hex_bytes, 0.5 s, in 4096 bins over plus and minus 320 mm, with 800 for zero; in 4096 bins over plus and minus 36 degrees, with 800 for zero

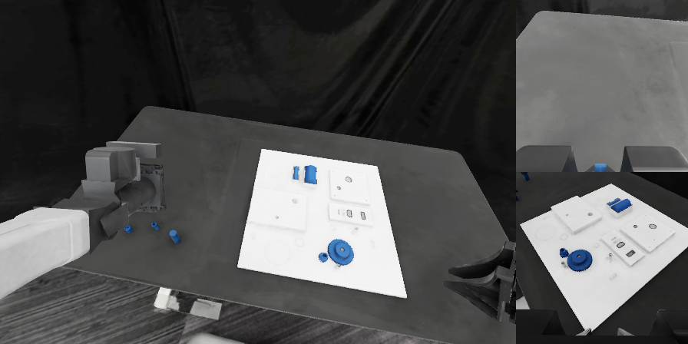R 390 432 95, -55 59 59, 74 2 67, 30. L -218 486 289, 2 65 76, 100 0 -3, 9. Camera 548, 4 79 61, 100 -5 0

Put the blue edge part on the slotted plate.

80080080080080080098F82EB357F561F80A99DFFF
